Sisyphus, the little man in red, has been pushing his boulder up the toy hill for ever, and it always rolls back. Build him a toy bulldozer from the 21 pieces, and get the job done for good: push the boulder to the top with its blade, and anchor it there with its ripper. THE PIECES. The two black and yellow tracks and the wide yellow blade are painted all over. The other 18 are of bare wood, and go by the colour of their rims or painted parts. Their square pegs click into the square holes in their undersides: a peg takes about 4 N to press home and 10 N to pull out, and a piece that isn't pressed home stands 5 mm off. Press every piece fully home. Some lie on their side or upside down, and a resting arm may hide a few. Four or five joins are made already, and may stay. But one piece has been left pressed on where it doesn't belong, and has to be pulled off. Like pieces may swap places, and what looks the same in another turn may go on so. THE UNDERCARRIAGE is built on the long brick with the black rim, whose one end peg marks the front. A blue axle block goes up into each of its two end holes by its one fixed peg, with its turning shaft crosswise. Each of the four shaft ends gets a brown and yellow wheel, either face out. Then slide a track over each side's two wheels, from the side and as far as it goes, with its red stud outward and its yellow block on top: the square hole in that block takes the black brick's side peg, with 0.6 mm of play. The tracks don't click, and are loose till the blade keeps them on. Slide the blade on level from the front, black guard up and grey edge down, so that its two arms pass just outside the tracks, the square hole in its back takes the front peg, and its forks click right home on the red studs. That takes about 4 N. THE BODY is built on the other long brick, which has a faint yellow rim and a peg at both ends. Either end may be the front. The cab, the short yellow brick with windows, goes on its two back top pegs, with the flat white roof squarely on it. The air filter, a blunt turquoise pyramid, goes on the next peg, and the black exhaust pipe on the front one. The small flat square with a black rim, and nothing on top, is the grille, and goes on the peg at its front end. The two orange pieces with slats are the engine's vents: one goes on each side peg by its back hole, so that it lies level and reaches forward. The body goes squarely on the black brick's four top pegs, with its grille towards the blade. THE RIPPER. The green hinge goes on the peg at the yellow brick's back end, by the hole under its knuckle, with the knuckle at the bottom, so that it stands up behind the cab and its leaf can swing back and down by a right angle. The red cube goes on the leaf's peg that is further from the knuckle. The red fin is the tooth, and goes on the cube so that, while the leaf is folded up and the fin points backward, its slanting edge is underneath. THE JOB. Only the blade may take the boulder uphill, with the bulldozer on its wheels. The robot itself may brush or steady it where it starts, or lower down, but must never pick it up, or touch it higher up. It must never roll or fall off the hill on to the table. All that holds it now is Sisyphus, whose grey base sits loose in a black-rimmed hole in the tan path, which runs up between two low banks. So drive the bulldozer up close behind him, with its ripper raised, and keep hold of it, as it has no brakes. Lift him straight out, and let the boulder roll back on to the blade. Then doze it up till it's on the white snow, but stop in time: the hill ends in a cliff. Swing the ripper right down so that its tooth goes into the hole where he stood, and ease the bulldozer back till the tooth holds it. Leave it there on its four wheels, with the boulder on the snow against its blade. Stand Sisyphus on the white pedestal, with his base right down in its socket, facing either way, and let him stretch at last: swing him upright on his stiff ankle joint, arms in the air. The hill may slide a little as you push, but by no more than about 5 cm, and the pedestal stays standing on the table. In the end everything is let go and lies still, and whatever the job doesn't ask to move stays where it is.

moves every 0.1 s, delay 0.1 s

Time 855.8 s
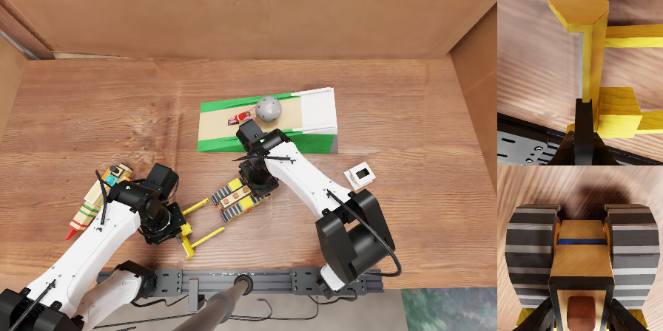C571 R499697303478597487552501414031 L449696271516597481586496551008

L507496509
L508496510
L508495511
L508495511
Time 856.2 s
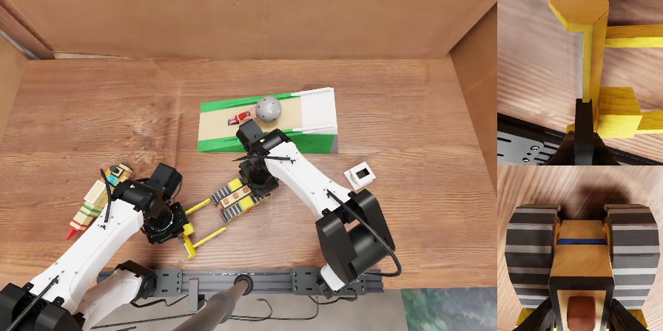C571 R499697303478597487552501414031 L451697272516597480586496551008

L511495513
L513495514
L516495516
L518495517502501498494
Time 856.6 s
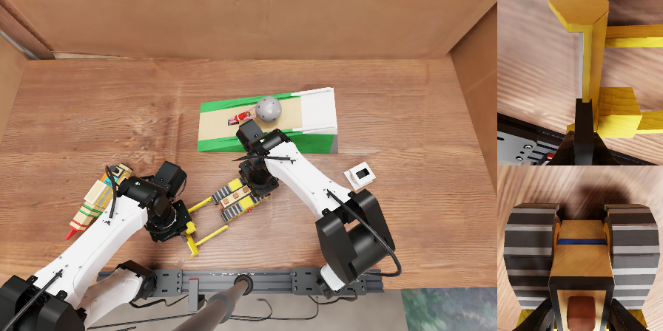C571 R499697303478597487551501414031 L452696273514597480585498552008

L520495518502502497494
L521495518503502496494
L523495519504503494494
L524495520504503493494
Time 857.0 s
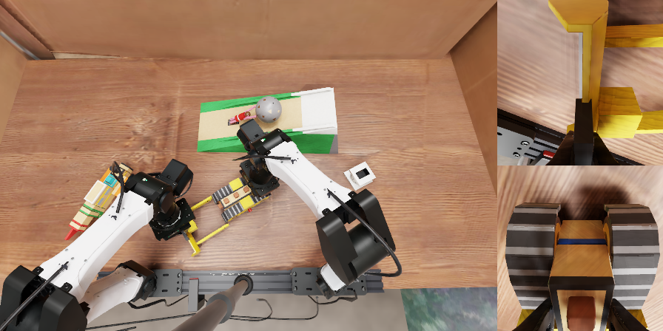C571 R499697304478597487550500414031 L453696273511597478584503554008

L526495521504504493494
R498500499 L527495522504504492494
R498500499 L527495522505505491494
R497500499 L526495521505505490493
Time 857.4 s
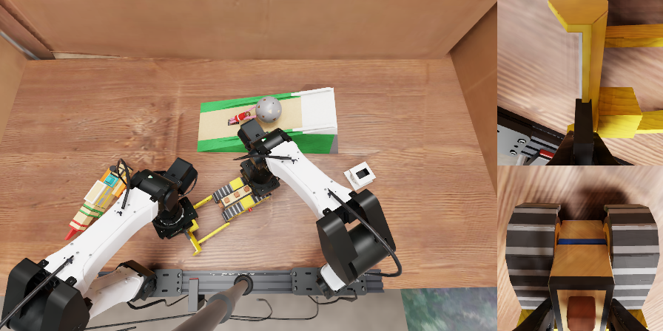C571 R500697304478597488549500413031 L454696274508597477583506555008

R497500498500497501490 L525495520506506490493
R496500498500497501490 L525495520506506490493
R496500498500497501490 L525495520506506490493
R496500498500497501490 L525495520506506490493
R496500498500497501490 L525495520506506490493
R496500498500497501490 L525495520506506490493
R496500498500497501490 L524495520506506490493
R496500498500497501490 L524495520506506490493
R496500498500497501490 L524495520506506490493
R496500498500497501490 L524495520506506490493
R496500498500497501490 L524495520506506490493
R496500498500497501490 L524495520506506490493
R496500498500497501490 L500500500500500500493
R496500498500497501490
R496500498500497501490 L502500502
R497500498500497501490 L502500502
R497500498500497501490 L501500501
R497500498500497501490 L500500501
R497500498500497501490 L500500500500500500493
R497500498
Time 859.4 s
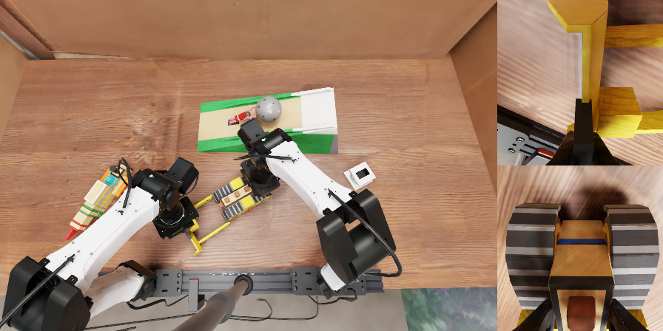C571 R500697304478597488549500413031 L455696274508597477583507556008

R497500499
R497500498
R497500498
R497500498
R497500498
R497500498
R498500498
R498500499
R497500498
R497500498
R498500498
R498500498
R498500498
R498500498 L500500504502503497493
R498500498 L501500506504505493493
R498500498 L502500509506508490493
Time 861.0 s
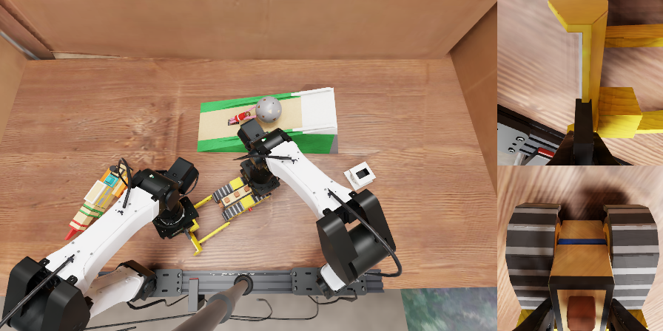C571 R499697304478597488550501414031 L454696274508597477583506556008

R498500498 L504500511508509488493
R498500498 L511497513506508489493
R498500498 L517495514505506491493
R498500498 L523494517505504492493
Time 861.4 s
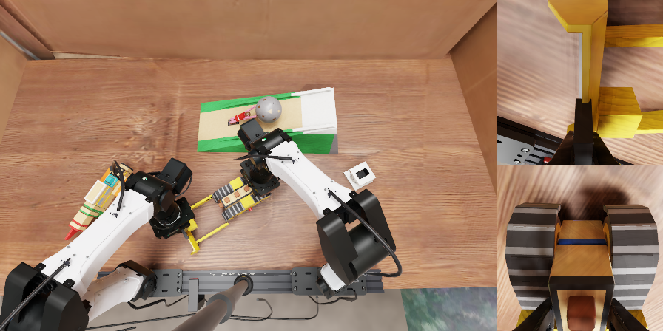C571 R499697304478597488550501414031 L453697274511597479585502552008

R498500498 L527494519504504492493
R498500498 L531493522504504492493
R498500498 L535494524505504491493
R498500498 L539495526506504490493
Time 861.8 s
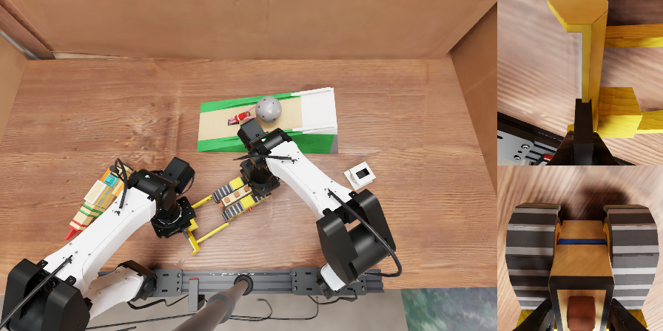C571 R499697304478597488550501414031 L453696274509597477585505553008

R498500498 L542496528506505489493
R498500498 L541496528507505488493
R497500498 L543497530507505486493
R497500498 L545498532508506485493
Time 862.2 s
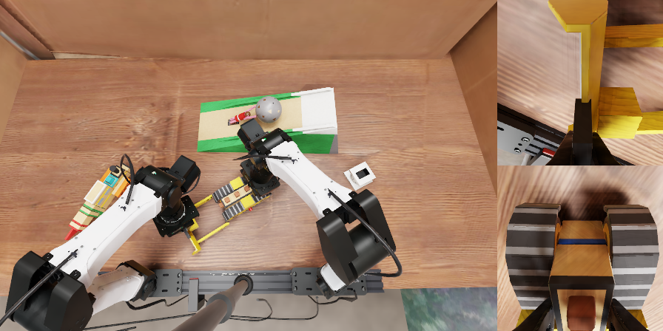C571 R500697304479597488550501414031 L454696274505597475584509554008

R497500498 L547498533508506485493
R497501497 L546498532509506484493
R494501496498498502490 L545498531509506484493
R493501494497498503490 L544498530508506484493
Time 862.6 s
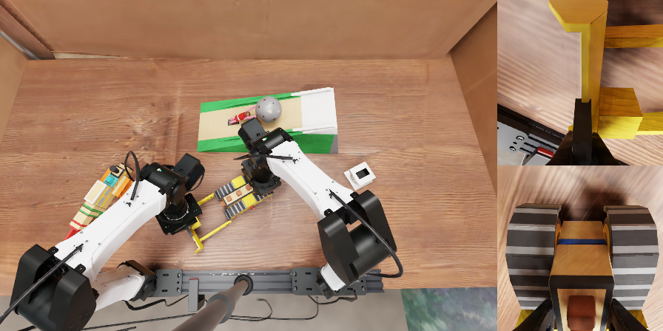C571 R501696305481598490550501413031 L456695276504597475584510554008

R492501495497498503490 L545497531508507484493
R492501495497498503490 L546497532509507484493
R492501494497498503490 L547498532509507483493
R491502494497498504490 L547498532509507483493
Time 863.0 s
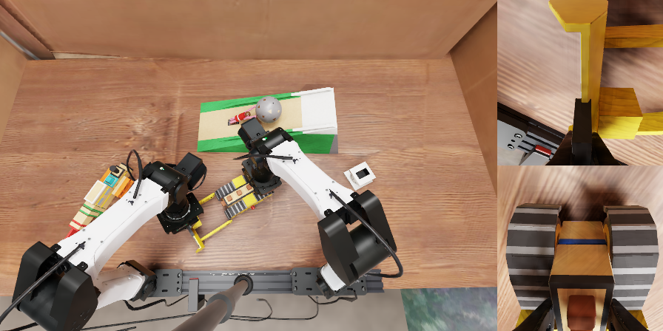C571 R501696305482598490550501413031 L456695276503597474583512554008

R491502493497498504490 L546498532509507483493
R491502493496498504490 L546498532509507483493
R489502492496498505490 L545498531509507483493
R488502492496498506490 L543498530509507483493
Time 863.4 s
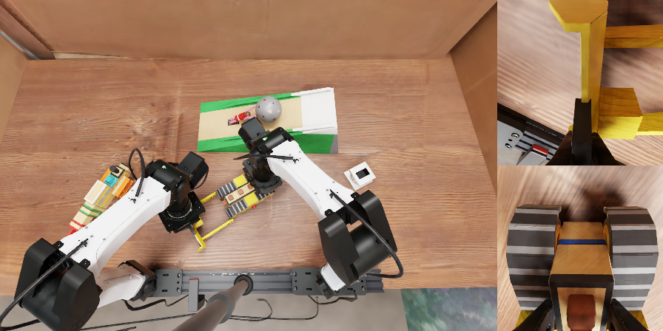C571 R502696306483598492550501413031 L457695276503597474583512554008

R488502491496498506490 L543498529510507483493
R488502491495498506490 L543498529509507483493
R488502491495498506490 L543498529509507483493
R488502491496498506490 L543498529509507483493
R488502491496498506490 L543498529509507483493
R488502491495498506490 L543498529509507483493
R488502491495498506490 L543498529509507483493
R487502491496498506490 L543498529509507483493
R488502491495498506490 L543498529510507483493
R488502491495498506490 L500500500500500500493
R487502491496498506490
R487502491496498506490 L499501501
R488502491495498506490
R488502491495498506490 L500501501
R488502491495499505490 L500501502
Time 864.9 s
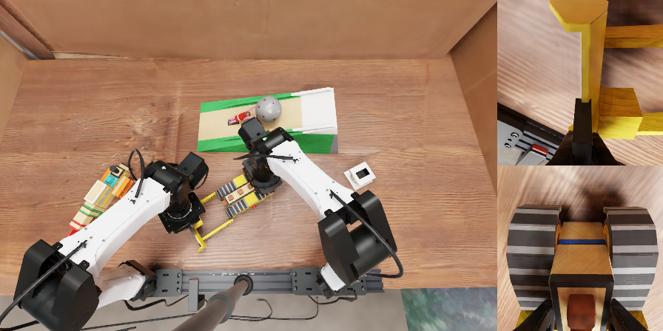C571 R502696306483598492551502414031 L457695276504597474583512555008

R488502491495499505490 L500502502
R489501491495499505490 L500501502
R489502491495499505490 L501501501500500500493
R489502491495499505490 L501500501
R489501491495499505490
R489501491495499505490
R489501491495499505490
R488501491495499505490
R488501491495499505490
R489501491495499505490
R489502491495499505490
R488501491495499505490
R489501491495499505490
R489501491495500505490
R489501491495499505490
R489501491495499505490
R489501491495499505490
R489501491495499505490
R489501491495500505490 L502502503503502495493
R489501491495499505490 L503504505507504491493
R489501491495500505490 L504505507510506487493
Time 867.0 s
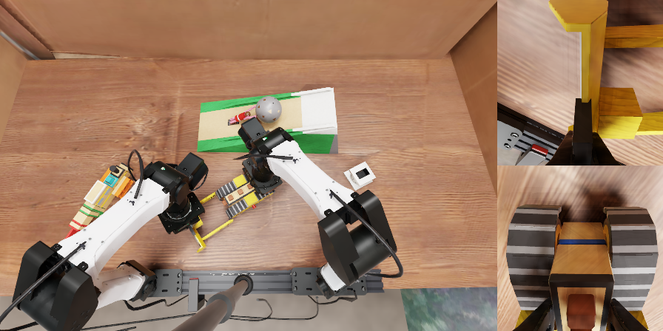C571 R502696306483598492551502414031 L457695276505597475583510555008

R489501491495500505490 L506504509511507484493
R489501491495500505490 L512501512509507487493
R489501491495500505490 L519497516507506490493
R489501491495500505490 L525495519506505492493
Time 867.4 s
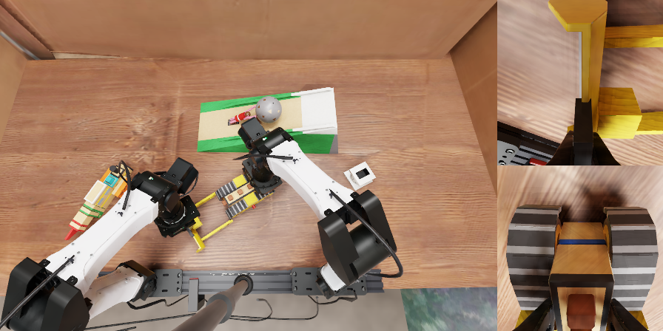C571 R502696306483598492551502414031 L456698276512597481584501554008

R489501491495500505490 L530494522506505492493
R489501491495500505490 L536493525506505492493
R489501491495500505490 L539494528506506491493
R488501491495499505490 L538495527507506490493
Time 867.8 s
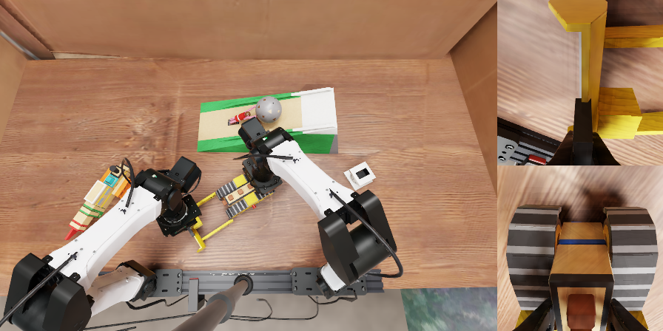C571 R502696306483598492551502414031 L457697276509597479583504555008

R488501491495499505490 L540495529508506488493
R488501491495499505490 L543496530508507487493
R488501491495499505490 L544496532509507487493
R488501491495499506490 L545497533509507486493
